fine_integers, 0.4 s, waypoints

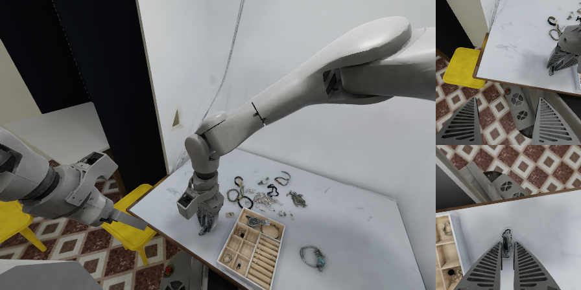R 130 56 15, 0 0 -100, 61 79 0, 24. L 62 274 145, 38 -14 -91, -35 -94 0, 119. Base. Camera -236 23 577, 85 0 -53, 1 -100 2
13033,5607,1494,10189,29685,62,2428,6237,27410,14514,29529,-5409,6325,11874,0,0,0

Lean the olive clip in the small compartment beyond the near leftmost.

12886,5331,2623,10122,29697,-24,2627,6238,27412,14514,29535,-5406,6298,11877,31,4,-2
